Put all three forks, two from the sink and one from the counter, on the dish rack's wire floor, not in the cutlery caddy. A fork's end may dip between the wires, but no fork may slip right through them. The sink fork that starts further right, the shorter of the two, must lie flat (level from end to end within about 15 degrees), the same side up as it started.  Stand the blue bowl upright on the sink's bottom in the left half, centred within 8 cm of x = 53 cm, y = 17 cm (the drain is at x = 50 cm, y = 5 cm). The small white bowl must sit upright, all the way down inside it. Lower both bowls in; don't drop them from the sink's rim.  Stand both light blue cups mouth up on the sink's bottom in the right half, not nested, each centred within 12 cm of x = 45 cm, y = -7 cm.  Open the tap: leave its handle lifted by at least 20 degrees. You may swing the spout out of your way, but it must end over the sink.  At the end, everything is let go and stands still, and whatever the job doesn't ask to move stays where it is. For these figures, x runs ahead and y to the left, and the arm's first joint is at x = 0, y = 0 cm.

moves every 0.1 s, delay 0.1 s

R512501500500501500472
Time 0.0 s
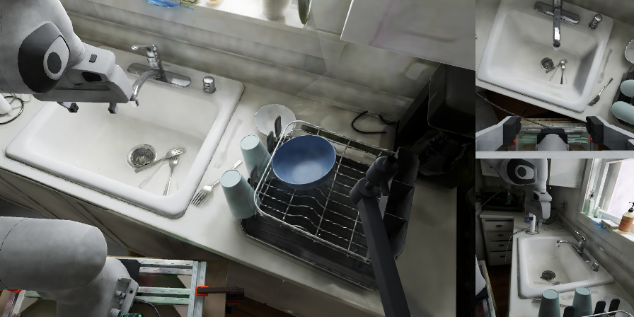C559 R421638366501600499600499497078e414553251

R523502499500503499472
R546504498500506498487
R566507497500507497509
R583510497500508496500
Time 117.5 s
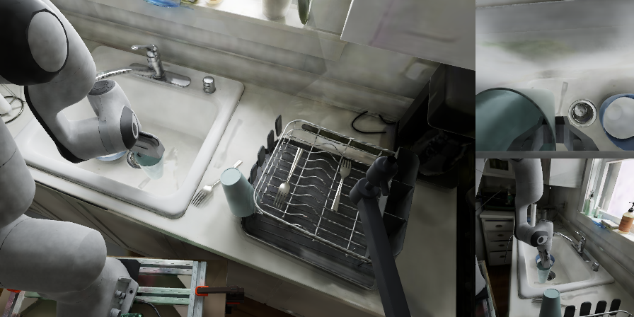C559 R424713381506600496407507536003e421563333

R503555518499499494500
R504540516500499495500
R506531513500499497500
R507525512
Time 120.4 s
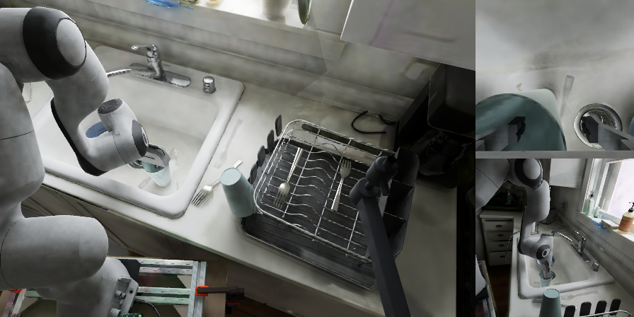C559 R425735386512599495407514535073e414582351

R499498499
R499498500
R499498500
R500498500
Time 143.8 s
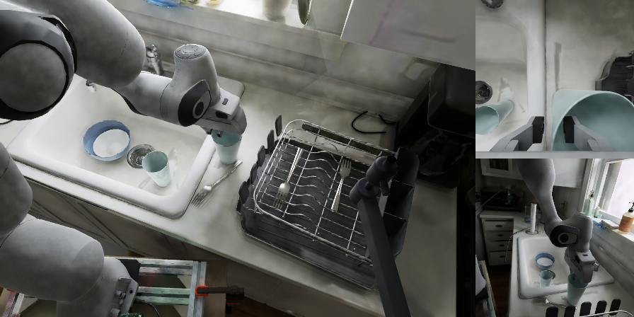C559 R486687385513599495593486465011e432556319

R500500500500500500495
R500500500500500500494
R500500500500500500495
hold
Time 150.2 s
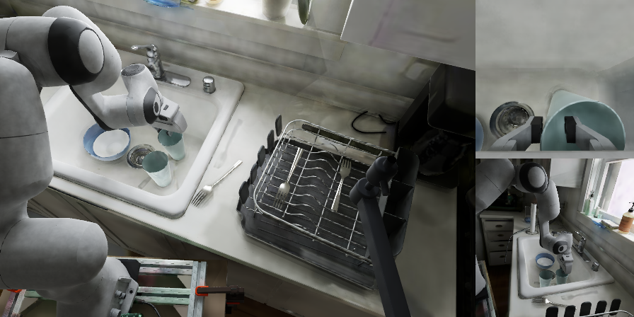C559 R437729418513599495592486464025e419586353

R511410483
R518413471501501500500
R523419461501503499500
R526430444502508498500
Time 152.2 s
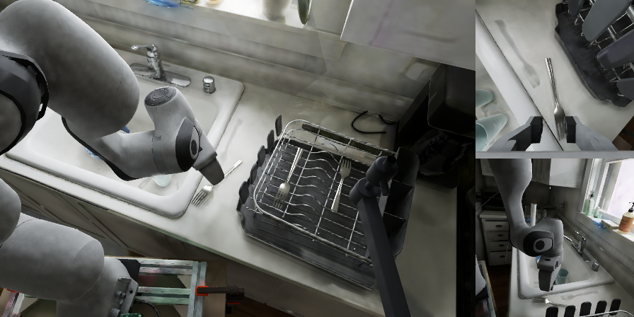C559 R482693358524597495558482420025e433551307

R507514505
R503507504
R500503503
R499503502
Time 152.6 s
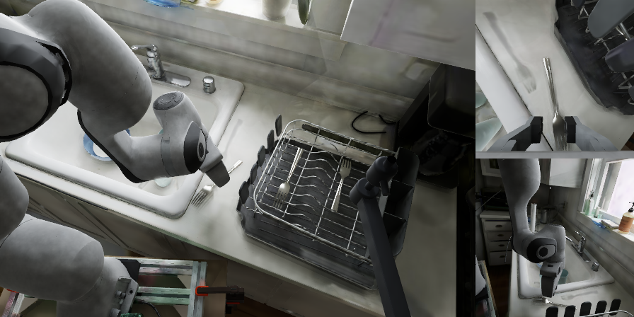C559 R484696358524597494558481421025e435554313

R499503502
R499503501
R499503500
R499503499
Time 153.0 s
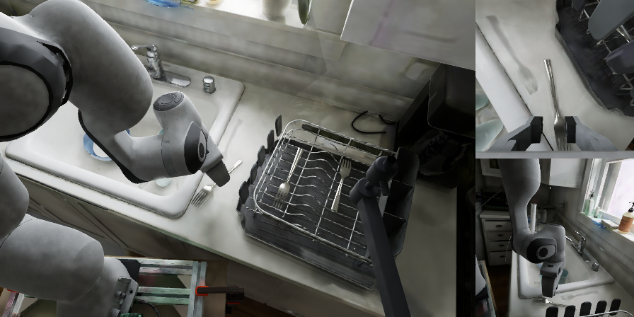C559 R484696359524597496558483420025e435554314

R499502499
hold
hold
hold
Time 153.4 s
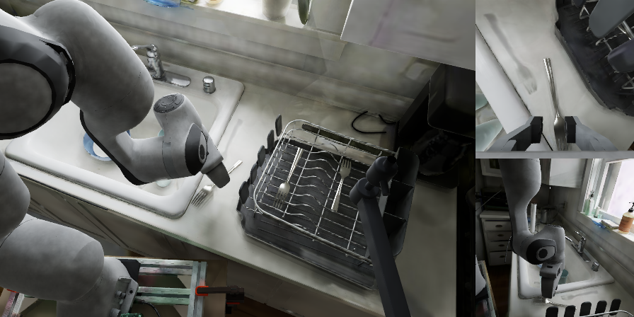C559 R484697359524597496558483420026e435554315

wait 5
R500502500
R502505499
R503506499501500501500
R504509499
R505511498502500501500
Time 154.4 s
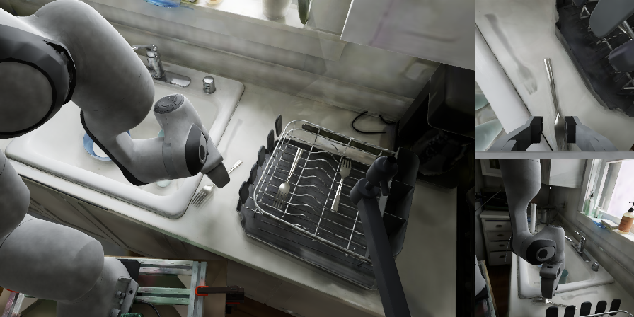C559 R484697359524597497558483420026e435555316

R506511498
R508511497502500502500
R508511497
R509510498
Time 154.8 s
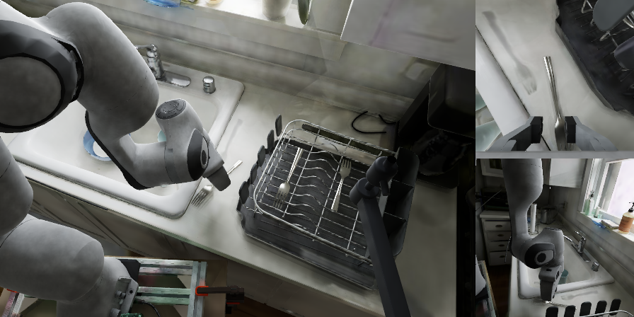C559 R484699358523597499558485420026e436556318

R509511499501499502500
R509511501
R508511501502499502500
R509511501
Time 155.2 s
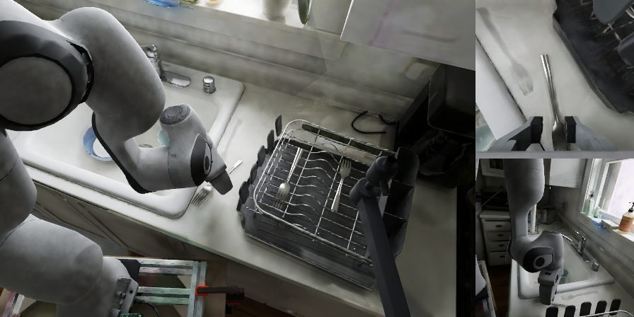C559 R485702357522598500558487419026e438557320

R509512501
R508512501501499502500
R508512502
R507513502
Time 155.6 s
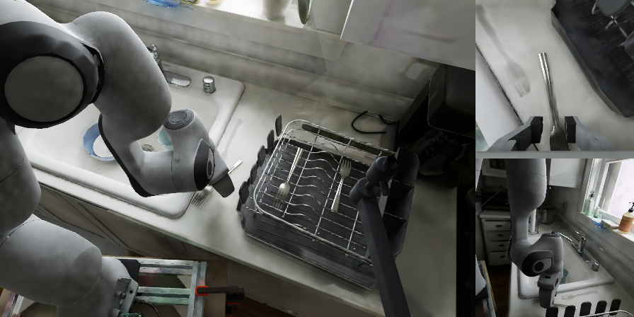C559 R486704357520598502558489419026e441560322

R508512502
R507512502
R506513503
R506512503
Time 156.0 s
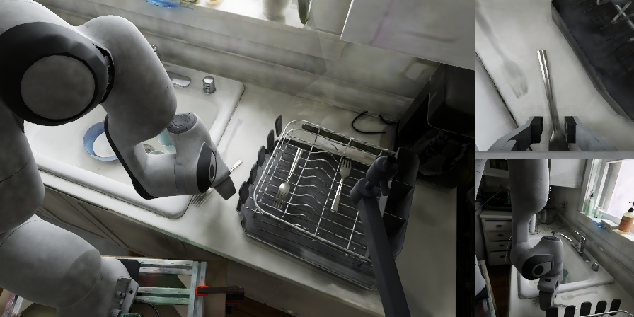C559 R487707357520598502559490420026e442561324

R506510502
R506509502
R506507502
R506507503
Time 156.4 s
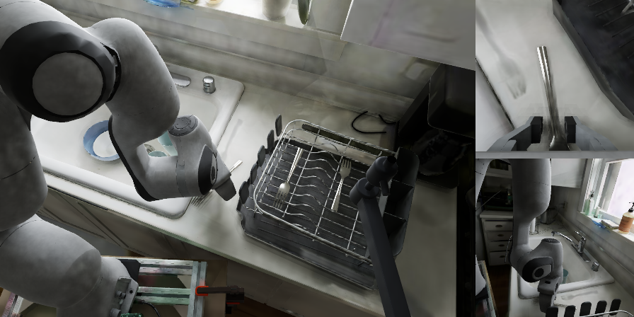C559 R487709357519598502559490420026e443563326

R506506503
R505506503
R505506502
R505507502
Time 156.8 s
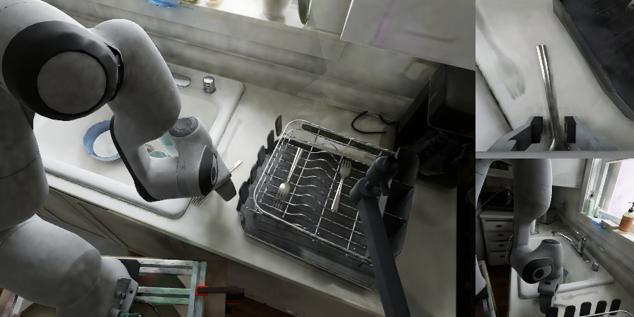C559 R487710357519598502559490420026e443564327

R505507503
R506507503
R506507503
R505507503
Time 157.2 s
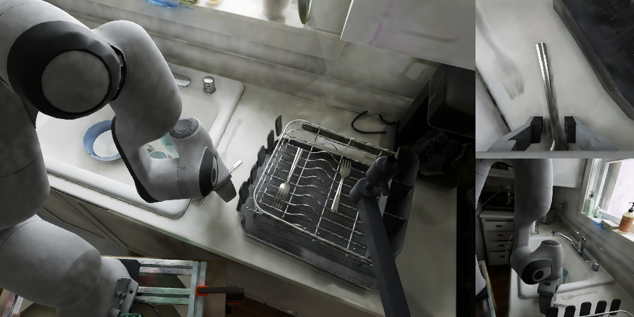C559 R487711356519598502559490420026e444565328

R505507503
R505507503
R505507503
R505507503
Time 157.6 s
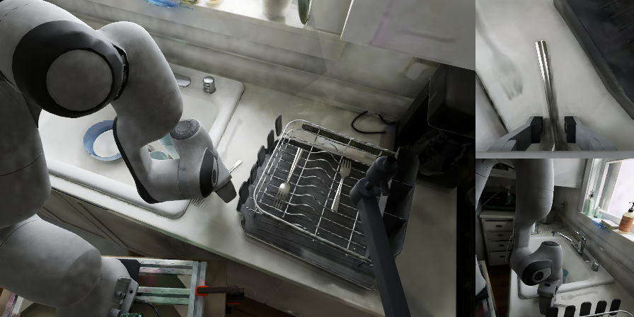C559 R487711356519598502559491420025e444565329

R505508503
R500500500500500500500
hold
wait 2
R500500500500500500494
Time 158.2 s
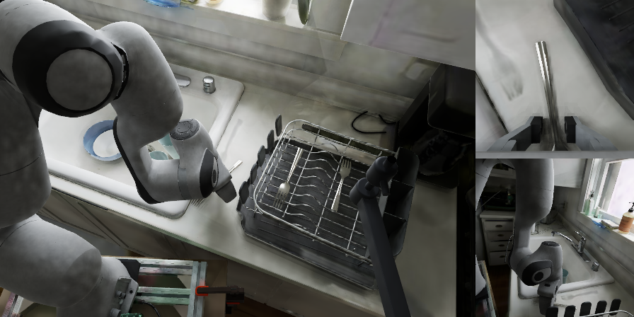C559 R487711357519598503559491420025e444565329

R500500500500500500494
R499500499500500500489
R498501498500500500491
R498501498500500501491
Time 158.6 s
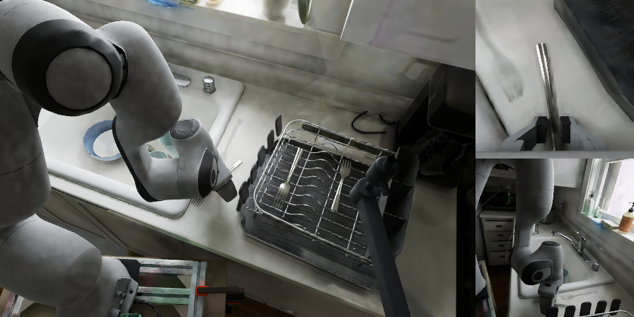C559 R487711357519598503560490420012e443565329

R498501499500501501495
R498501499500501501495
R498501499500501501495
R498501499500501501504
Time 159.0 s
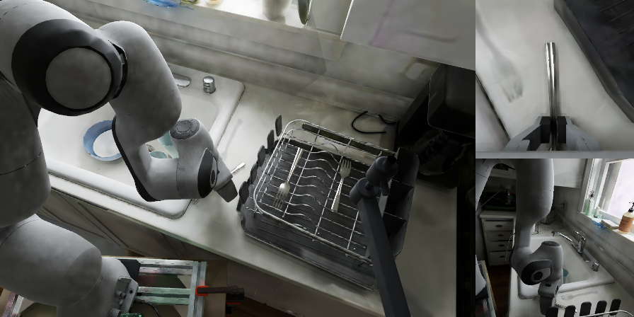C559 R488711357519598503560490420007e443565329

R498501499
R498501499
R497501499
R497501499
R497501499
R497501499
R497501499
R496488499
R495476500
R490451502500499501500
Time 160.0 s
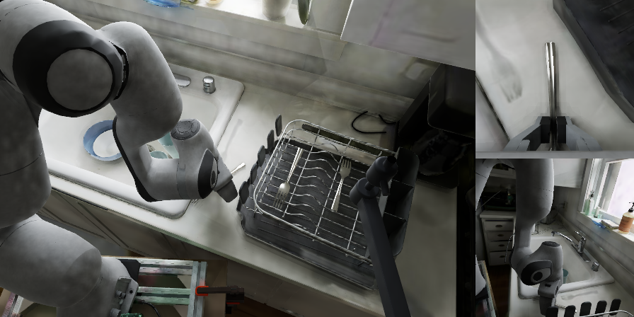C559 R487711357519598502559490420007e443563326

R484427505500497501500
R485404505500491503500
R490389500500484504500
R502390496500479505500e437460393
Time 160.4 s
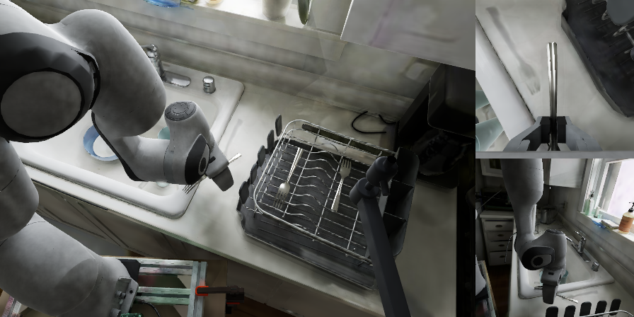C559 R484697360515599501563491423007e439555313

R511396495500477506500e445474409
R528414501499477507500
R542431508498477507500
R562453512498479507500
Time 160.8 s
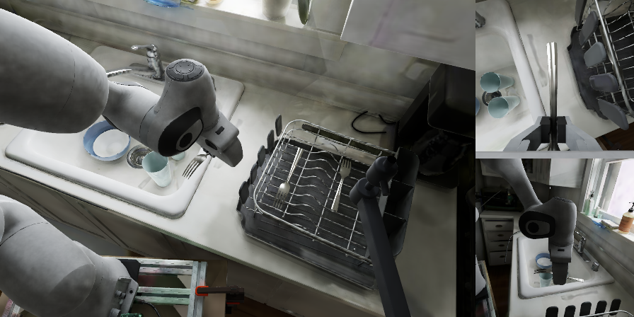C559 R486669359507600503579496439007e425547289

R576469514498481507500
R588488504499486509500
R597503494500489511500
R602516481501493512500
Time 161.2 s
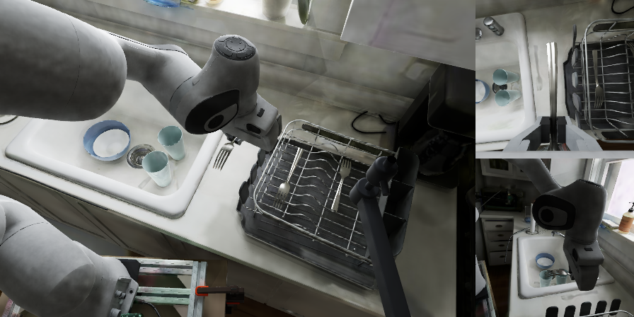C559 R504659360497600505589505455007e429547291

R604523471501496512500
R595528469503498511500
R585530471504499510500
R564533480507500507500
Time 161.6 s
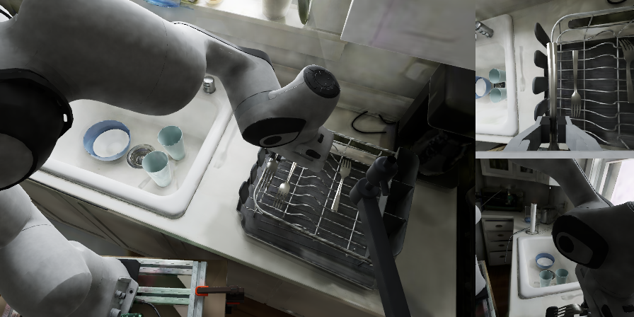C559 R532668349482598511589521459007e445554305

R547535487509501505500
R528535495511501502500
R516534499511501500500
R511526501508501499500
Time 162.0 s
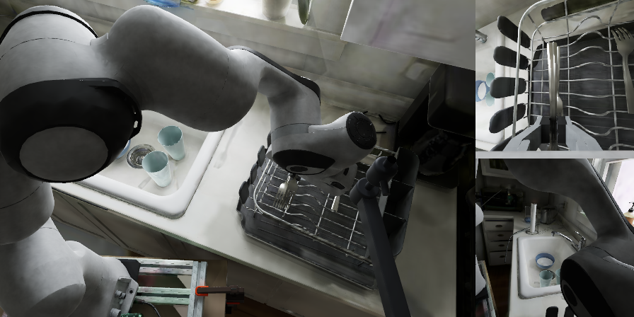C559 R540681345477595523587531460007e457562310

R510519500505501498500
R509513500503500498500
R509510500502500497500
R509509499501500497500
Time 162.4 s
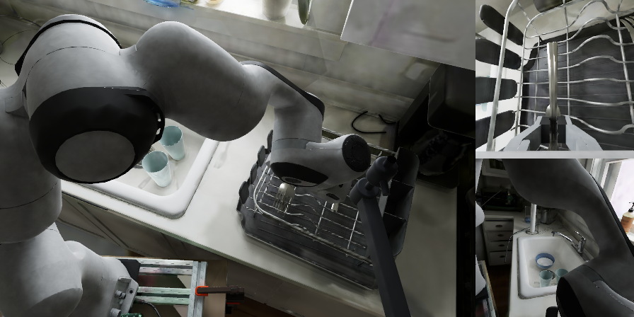C559 R540688346477593528586533461007e461565312

R508510498
R508511497
R507511497
R508507497
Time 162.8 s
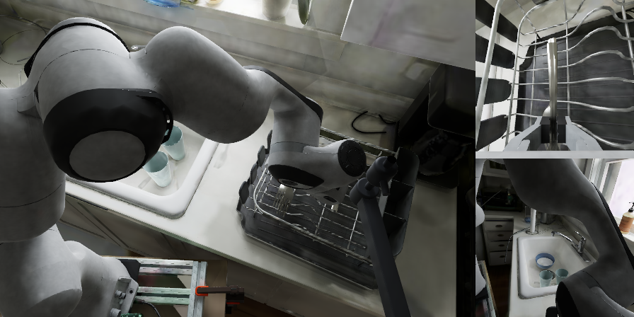C559 R539692346478593528586532460007e462567313

R509502497
R509498497
R510495497
R510495497
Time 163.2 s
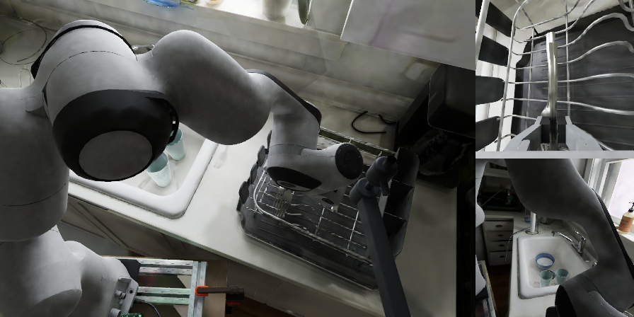C559 R539694346478593528586532460007e463568313

R509495498
R507495499
R505496501
R503497501
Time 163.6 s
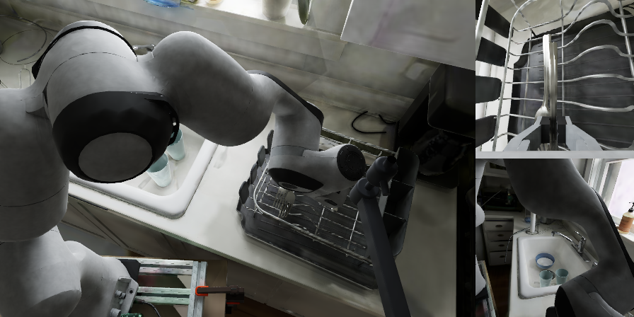C559 R541693345480594528587531461007e464568313

R500498501
hold
hold
hold
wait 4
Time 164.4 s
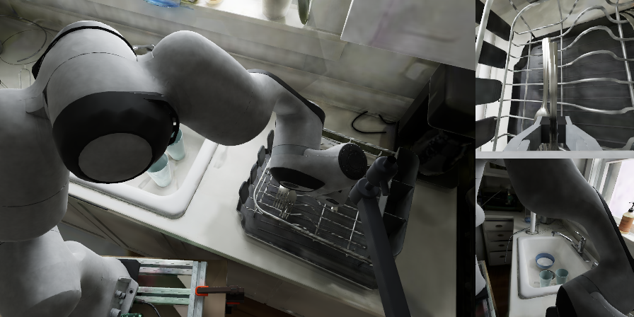C559 R542693346480594529587531461007e464568313

hold
hold
R500500500500500500514
R500500500500500500513
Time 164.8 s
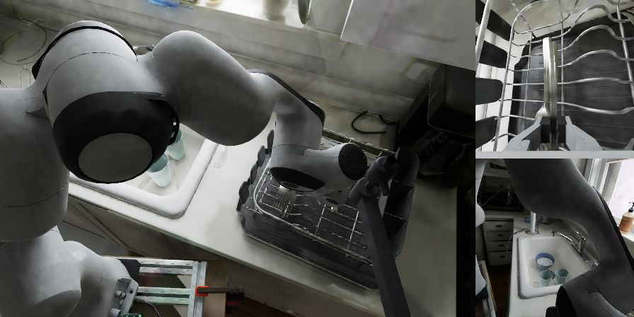C559 R542693346480594529587531461010e464568313

R500500500500500500509
hold
hold
hold
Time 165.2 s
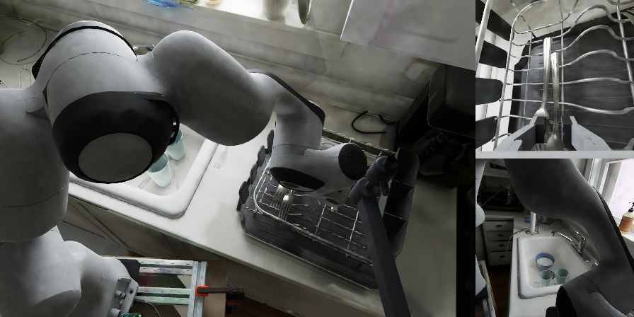C559 R542693346480594529587531461018e463567313

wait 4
R501487499
R502474499
R502455500494499498500
R501440501489499497500
R494438507485499495500
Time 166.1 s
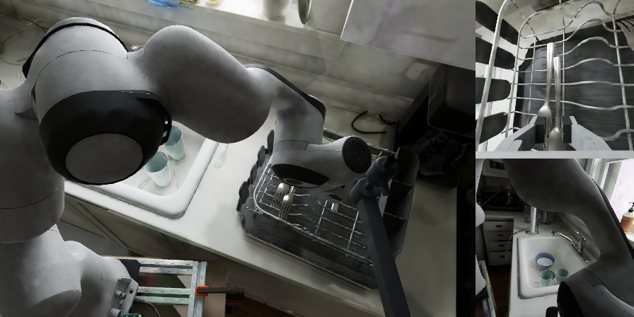C559 R542684345480595524588528462018e459564311

R486442514485499494500
R466454524488500493500
R448464530492501493500
R428476536497503494500
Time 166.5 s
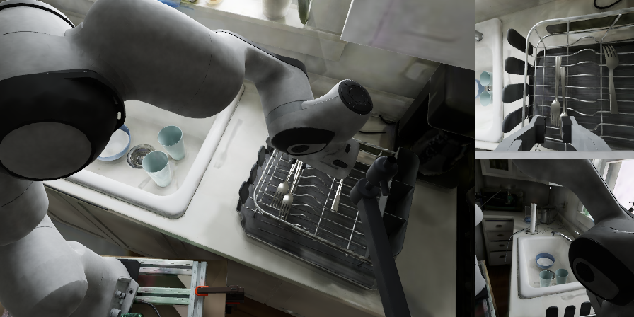C559 R539669351485598511590518460018e450558308

R417481538501504494500
R411487540504504494500
R409490541505504493500
R410494542506504493500
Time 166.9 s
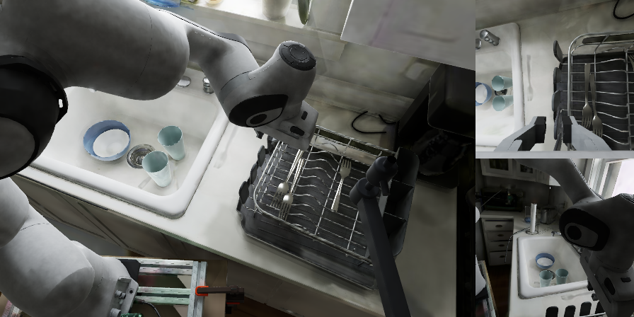C559 R517663366490599510590513458018e438551303

R412498543506504493500
R414502544505504493500
R417505544505504493500
R419507545505504494500
